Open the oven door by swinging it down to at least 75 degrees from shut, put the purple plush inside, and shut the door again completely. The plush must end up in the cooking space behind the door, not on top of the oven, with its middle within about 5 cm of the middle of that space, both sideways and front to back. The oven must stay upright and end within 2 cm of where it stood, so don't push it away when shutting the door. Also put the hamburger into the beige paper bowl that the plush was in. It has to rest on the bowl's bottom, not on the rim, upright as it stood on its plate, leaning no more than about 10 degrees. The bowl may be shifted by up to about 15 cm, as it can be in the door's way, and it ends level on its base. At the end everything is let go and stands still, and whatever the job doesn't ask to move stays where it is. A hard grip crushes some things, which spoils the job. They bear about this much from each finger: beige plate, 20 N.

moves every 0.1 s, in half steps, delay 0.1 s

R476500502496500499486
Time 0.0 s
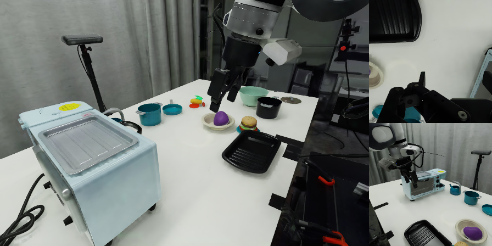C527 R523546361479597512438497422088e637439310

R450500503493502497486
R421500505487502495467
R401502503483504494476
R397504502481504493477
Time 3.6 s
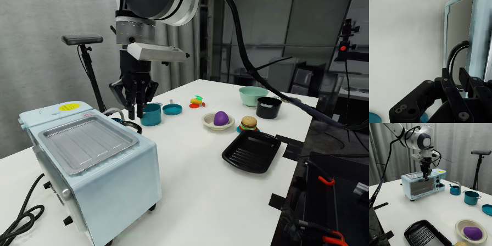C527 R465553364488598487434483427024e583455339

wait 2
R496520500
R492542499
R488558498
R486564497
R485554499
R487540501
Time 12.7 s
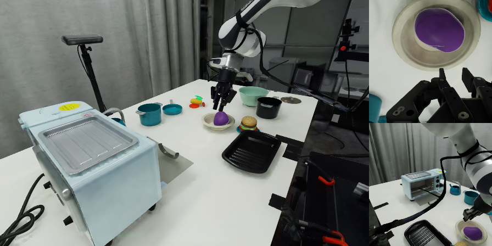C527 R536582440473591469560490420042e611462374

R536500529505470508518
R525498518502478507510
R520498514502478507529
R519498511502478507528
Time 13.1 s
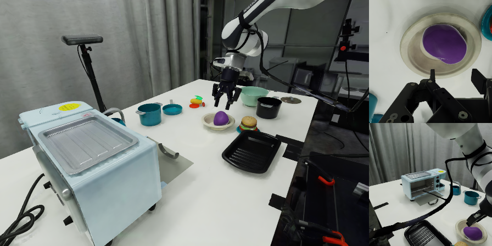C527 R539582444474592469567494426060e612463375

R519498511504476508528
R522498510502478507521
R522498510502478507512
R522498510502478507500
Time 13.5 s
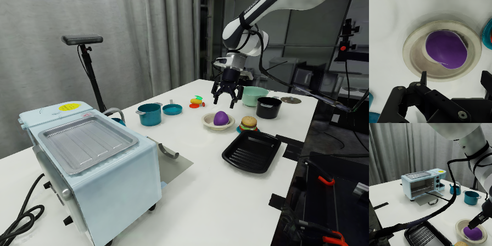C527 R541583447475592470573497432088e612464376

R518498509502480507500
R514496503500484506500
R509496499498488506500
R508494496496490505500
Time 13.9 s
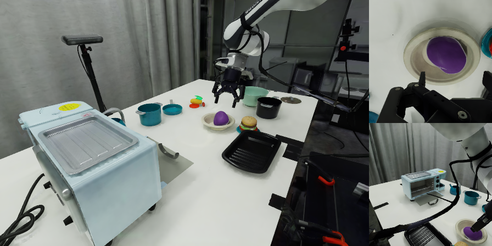C527 R543583448475592470576499435088e613464377

R506494496496492505500
R506494496497492503500
R506496496499494504500
R501496496
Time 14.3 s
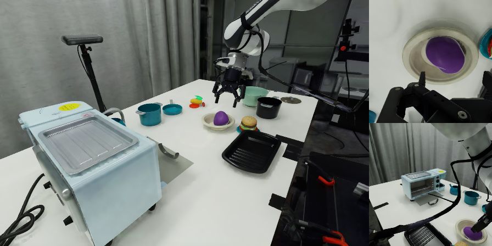C527 R544583448476592469578500438088e613465377

R500498496
R497498497
R495498496
R497498497
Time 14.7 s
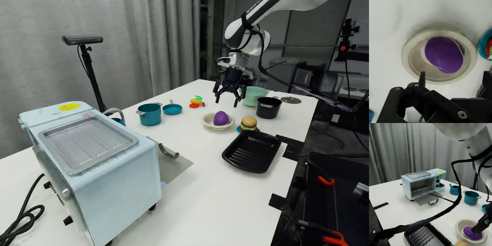C527 R544583448476592468579500439088e614465377

hold
hold
hold
R498500499502494501500
R498502499504486500500
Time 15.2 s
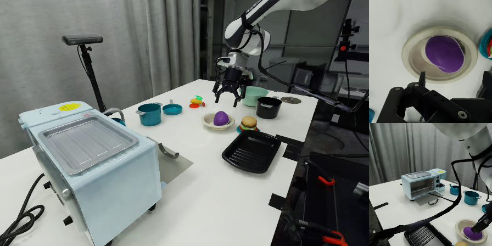C527 R544583448475591468579500439088e614465377

R497504501510474497500
R499508504513464494500
R497510507516458491500
R497510509516454491500
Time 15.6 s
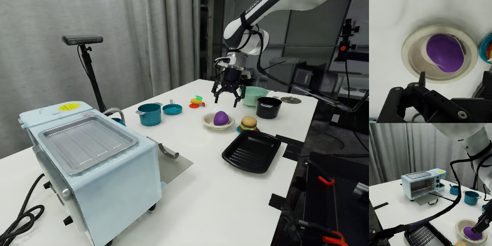C527 R543583447479593469587503451088e613465377

R494510511516454491500
R495512513516452491500
R497512514514452490500
R498514512512452490500
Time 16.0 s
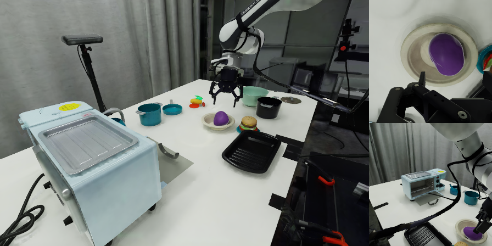C527 R543584447489595472596504473088e611466377

R496534511510460491500
R495556509510466491500
R495566507507478494500
R495570507506488496500
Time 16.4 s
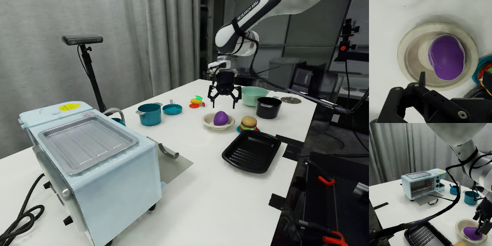C527 R542589446496596473599501490088e609468379

R491562514508494496500
R487554517508496496500
R478542518508496496500
R471534521508496496500
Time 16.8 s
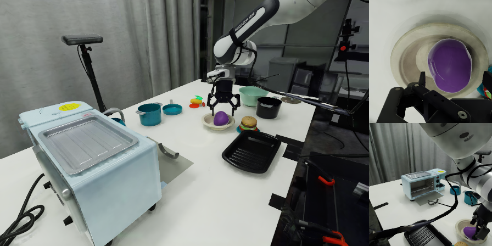C527 R541596445496596472600501491088e607472382

R472528524510498497494
R476526523510498495494
R487520523510500495495
R493516523508500495500
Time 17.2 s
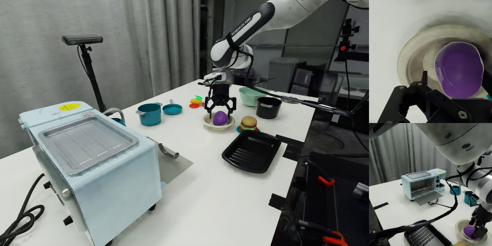C527 R538599445496596472600502493082e606474383

R496512522508500495500
R499510521508500495500
R499510519508500495500
R500510517508500495500
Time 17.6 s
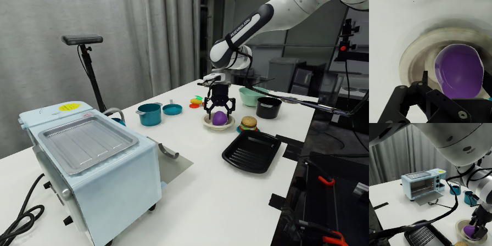C527 R538599446496596473600502493080e605475383

R497510514508502495500
R497508509506502496500
R498504506
hold
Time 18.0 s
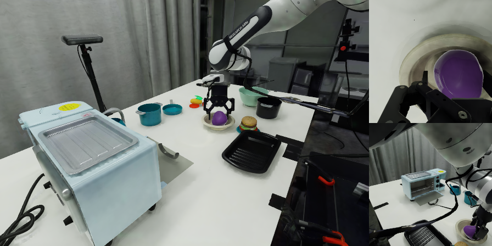C527 R537601448498597476600500493080e604476383

hold
hold
hold
hold
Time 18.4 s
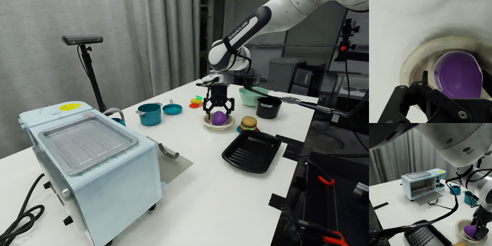C527 R537601448499597476600500493080e603476383

hold
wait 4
R499500497499500502460
R499500497499500502460
R499500497499500502460
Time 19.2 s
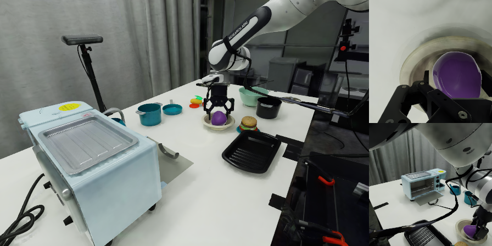C527 R537601448499597476600500493068e603476383

R499500497499500502460
R500500496499500502460
R500500496499500502460
R500500496500500500460
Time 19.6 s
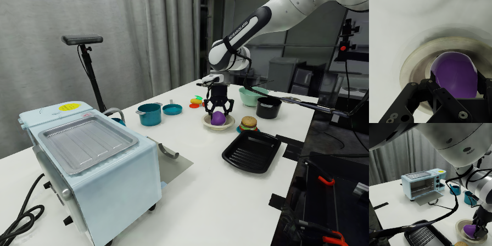C527 R537601449498597476600500493059e604476383

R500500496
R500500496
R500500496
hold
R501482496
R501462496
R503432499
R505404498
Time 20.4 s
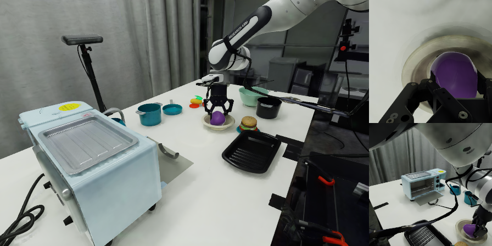C527 R536599449497597477600501493059e604474382

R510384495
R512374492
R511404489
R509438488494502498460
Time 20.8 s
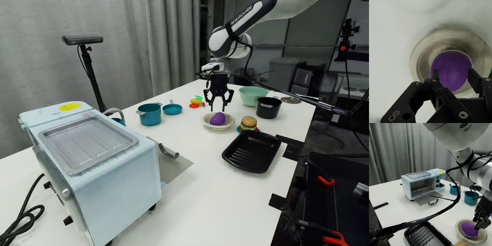C527 R536584450498598478600501493041e606470379

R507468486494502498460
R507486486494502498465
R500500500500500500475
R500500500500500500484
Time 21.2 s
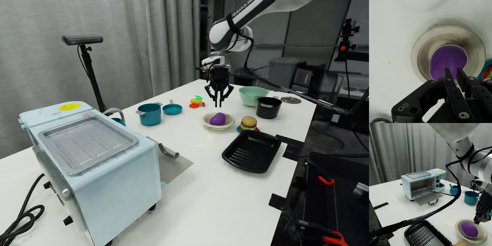C527 R536582449498598478600501493006e606468378

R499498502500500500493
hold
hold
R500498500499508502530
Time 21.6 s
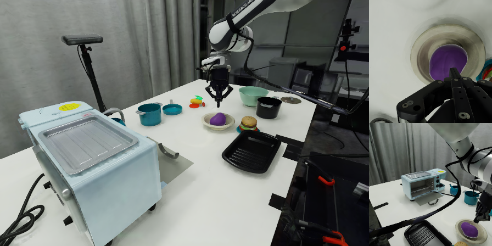C527 R537582449498598478600501493000e606468378

R500498500499518502530
R501500498497532503540
R503500499496540505540
R505498498494546504540
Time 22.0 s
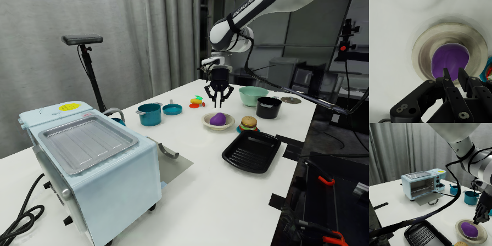C527 R536583449494597476598502482029e607467378

R508496496494548504540
R510492495494550504540
R511490493492550504540
R511490493492550504532
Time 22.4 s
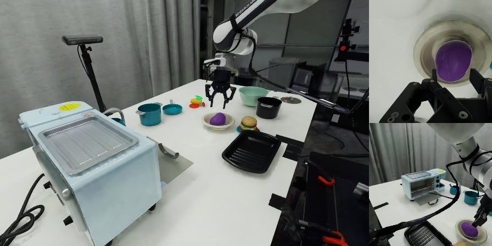C527 R536584448485595474591503458064e609467378

R511490493490550503524
R511490493490550503515
R511490493489550502506
R510490495494534500500
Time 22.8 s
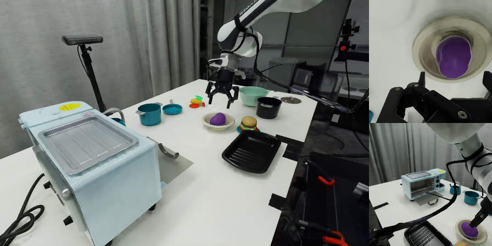C527 R536584447476593472577501437088e611465377

R510490497498520499500
R505488498501510498500
R504488500503506499500
R504488500
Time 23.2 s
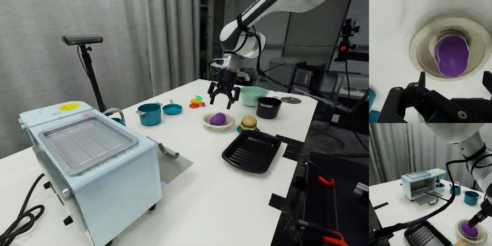C527 R537584447474592472572500431088e612464377

R504488501
R504490500
R503494499
hold
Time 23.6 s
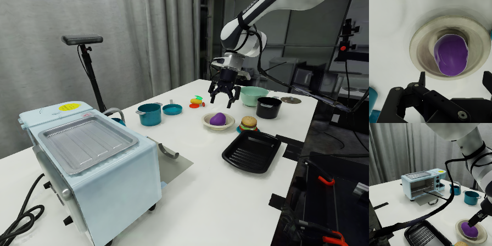C527 R537582447473593473571500430088e612463376

hold
hold
hold
hold
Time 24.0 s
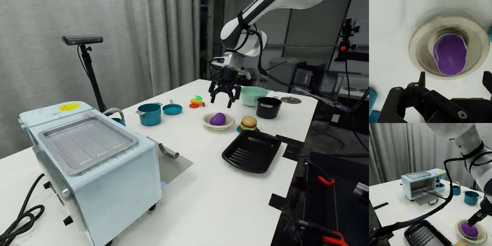C527 R537582446474593474572500430088e611463375

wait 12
R498514499
R496528494
R496550488500496500500
R494568483
R496556483
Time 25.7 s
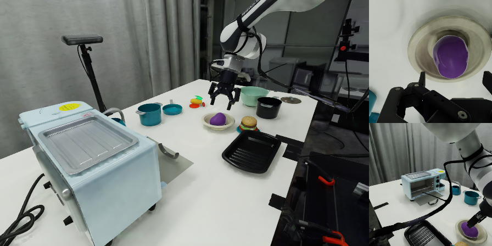C527 R537587446474593473571500430088e611464376

R497554486
R497548490502494501500
R500536494503494499500
R500534496503494499500
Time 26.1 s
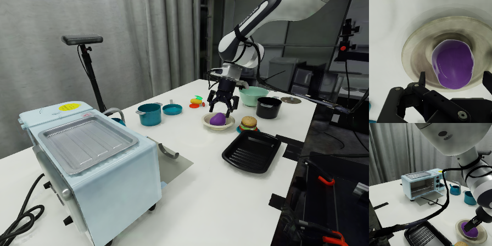C527 R536594444473592473571499429088e610467379

R501532496503494499500
R503528499503492499500
R502526501503492499495
R501524503503492499495
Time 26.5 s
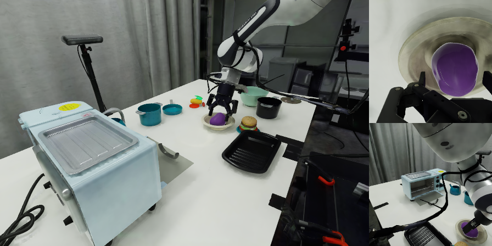C527 R535598443473592472571499429086e609469380

R500520504504492500500
R500520506504492500500
R500520506504492500500
R500520506503492499493
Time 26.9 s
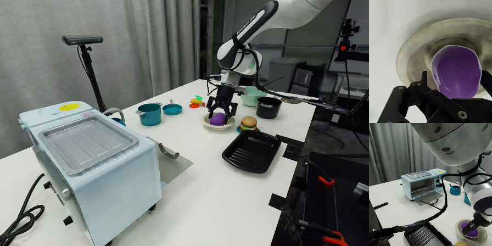C527 R534600443473592472571499429083e609470381

R502518507503492499493
R502516507504492500493
R503512510505492498500
R503510510505492498500
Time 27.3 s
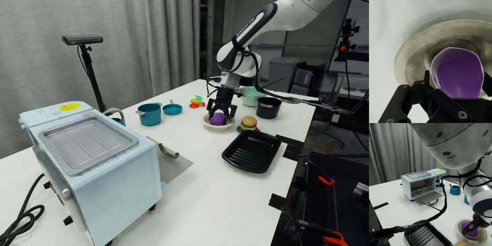C527 R534602442473592472571499429073e608471381

R504506508503492497500
R504506508503492499500
R504506508503492499500
R504506508503492499500
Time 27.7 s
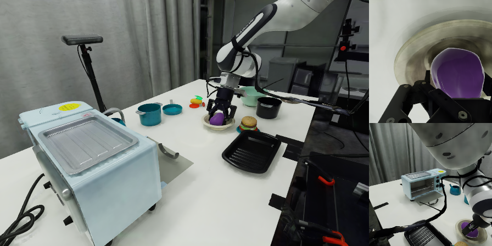C527 R534602442473592472571500430073e608471382

R504506508503494499500
R500504504
hold
hold
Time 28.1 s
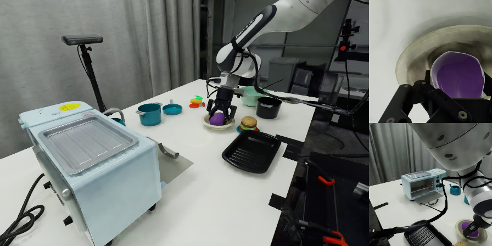C527 R535603443474593473573500431073e608472382

R500498500500500500460
R501498498500500500460
R503498499500500500460
R501498496500500500460
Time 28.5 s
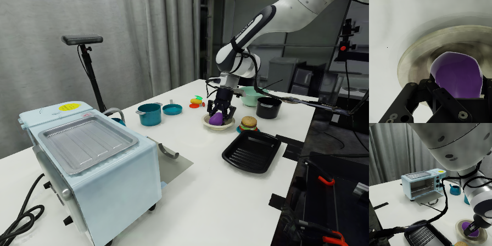C527 R534603444474593473573501432060e608472382

R503498497500500500460
R503498497498500499460
R501498496
R501498496
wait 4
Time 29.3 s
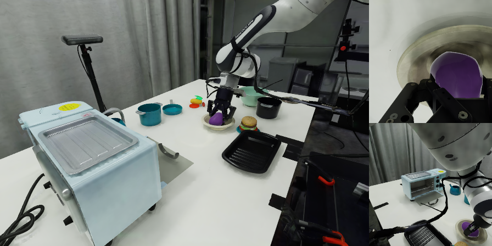C527 R534603443474593473573500432060e608472382

hold
hold
hold
R501480503
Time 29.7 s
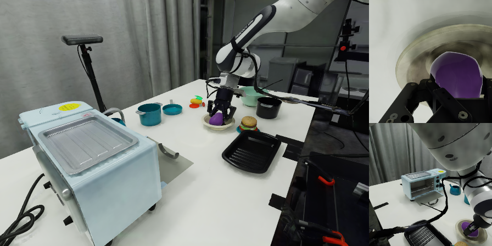C527 R534603443475593472573500432060e608472382

R501460503
R501428503
R502402501
R503384499
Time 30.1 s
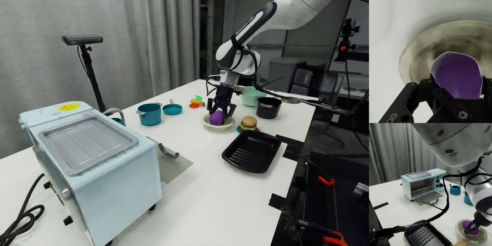C527 R534597444475593472574500433060e608469380

R501376496
R500410494
R497444490499506502490
R496478488499506504490
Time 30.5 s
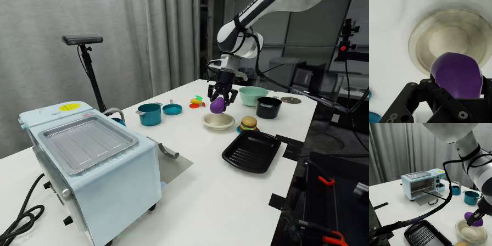C527 R535582445477593473575500434060e609464375

R496496488497506503490
R497500486497506503490
R496500488497506503490
R495498490499506504490
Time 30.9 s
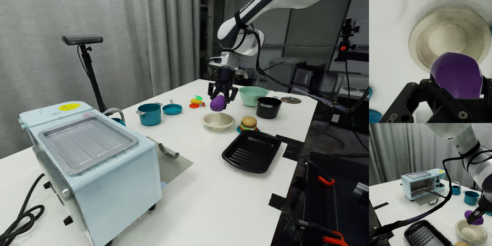C527 R535582444476593473574499433060e610463374

R496498494
R498496499
R499496502
R499496502
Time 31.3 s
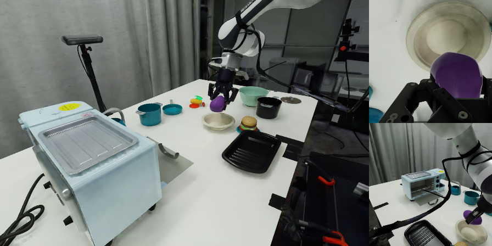C527 R535582443474593472573499432060e611462374

hold
hold
hold
hold
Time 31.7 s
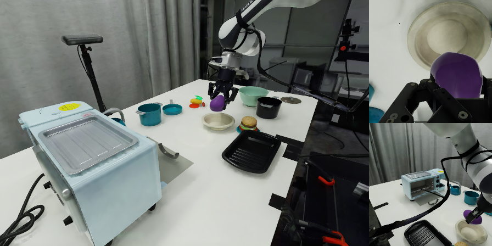C527 R535581443474593473573500431060e611462374

hold
hold
R483488483497500503490
R466474466493502506490
R449464447493502508490
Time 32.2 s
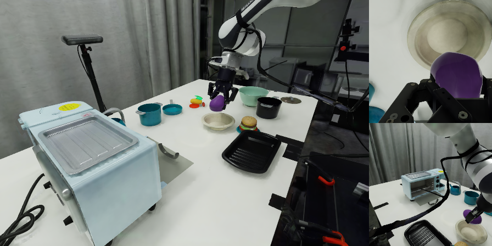C527 R533581442473592472572501431060e611461373

R443456434492502510490
R446454428490502509490
R463464446493502506490
R465472446493502506490
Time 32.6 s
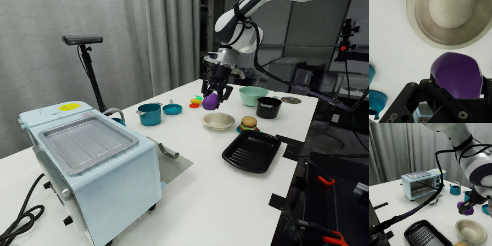C527 R523574432467589469571502430060e610459370

R458478442493504508490
R447480435490504509490
R459486450493502506490
R456488447492502510490
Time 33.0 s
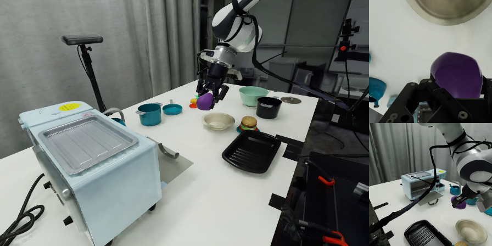C527 R516572423463586465570501429060e610456367

R450490445489504513490
R441490435487506517490
R454492451491502514490
R454494451493502514490
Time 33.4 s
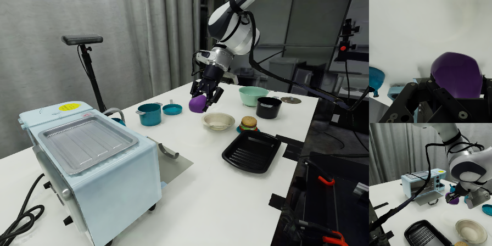C527 R508571414456581461567500426060e609456366

R451492448493500514490
R441492440491500518490
R454494453494498515490
R450498451492498516490
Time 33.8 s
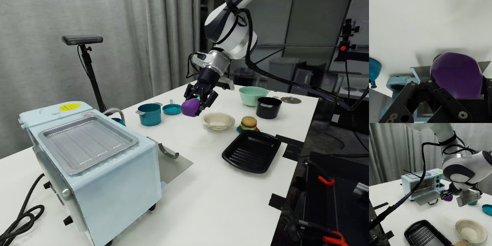C527 R501570405450576458565500424060e608456365

R444500449491500518490
R434502441489500519490
R446504456492500516490
R442508455492498516490
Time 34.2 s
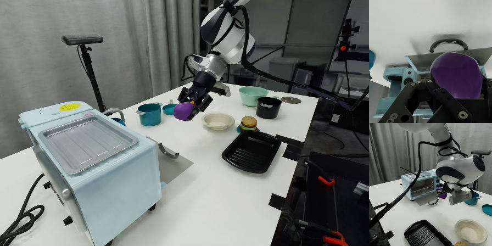C527 R494570396445570455563499422060e607456365

R435508452491498518490
R425510442490500520490
R436510455494498517490
R435514452494498515490
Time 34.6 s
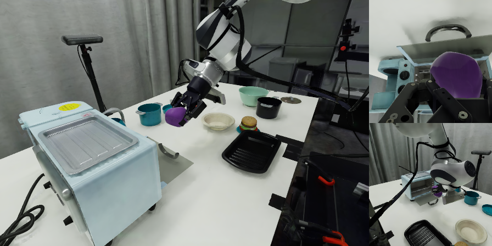C527 R487571388440565452562499421060e605458367

R431516451497498514490
R422520445497498514490
R435516457498498512490
R434520454495498513490
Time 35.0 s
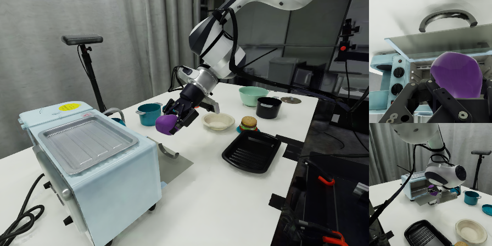C527 R480574379438562451561499421060e602461369

R429520454494498515490
R421524449494498515490
R429520463497498514490
R420518462497498514490
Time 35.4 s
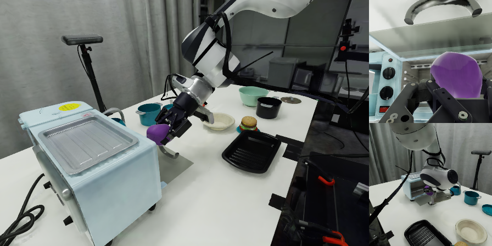C527 R474578370437559450561498421060e598464371

R415516460496498516490
R410516456496500516490
R404518449497500514490
R401518446498500512490
